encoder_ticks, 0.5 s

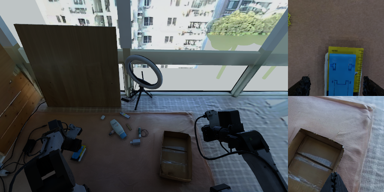R joints 11 60 72 -63 -1 -1, 262 -254 278, 60 15 -78, 22 -98 -2, 2. L joints 30 89 56 -45 10 41, 276 439 75, 26 -5 -96, -22 -98 -1, 57. Camera -89 73 902, 68 -4 -73, -3 -100 3
2176,2735,2869,1327,2033,2036,2,2394,3062,2682,1541,2162,2520,57

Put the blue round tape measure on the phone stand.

2176,2735,2869,1327,2033,2036,2,2616,3177,2896,1405,2181,2640,79
